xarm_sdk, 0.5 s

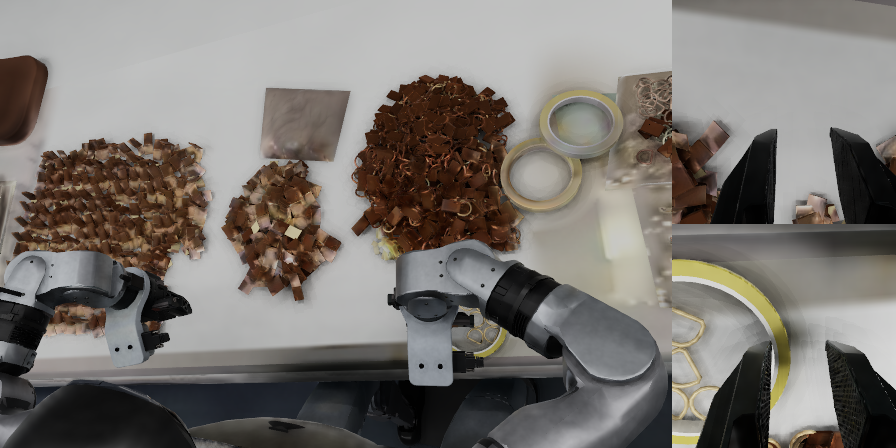R 172 -73 19, -21 14 -97, -10 98 17, 24. L 151 282 86, -14 -4 -99, -27 96 0, 24. Camera 133 -208 705, 23 38 -90, 11 -93 -36
right.set_servo_cartesian([172.0, -72.7, 19.1, 170.3, -10.8, -172.3])
right.set_gripper_position(251)
left.set_servo_cartesian([151.3, 281.9, 86.5, 179.8, -8.5, -164.5])
left.set_gripper_position(252)

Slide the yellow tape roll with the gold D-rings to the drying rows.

right.set_servo_cartesian([166.9, -41.9, 19.6, 169.9, -11.5, -172.2])
right.set_gripper_position(250)
left.set_gripper_position(241)
